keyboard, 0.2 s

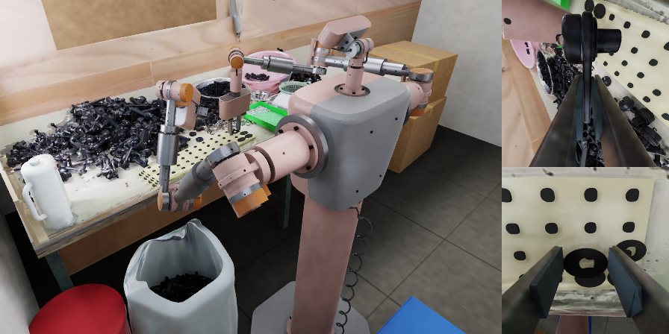R -70 686 1283, -7 99 8, 71 -1 71, 39. L -186 568 1163, 24 64 73, -18 77 -62, 6. Camera 740, 0 56 83, 100 0 0

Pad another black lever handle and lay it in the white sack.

R> d1 r9 w1 x2 L> x6
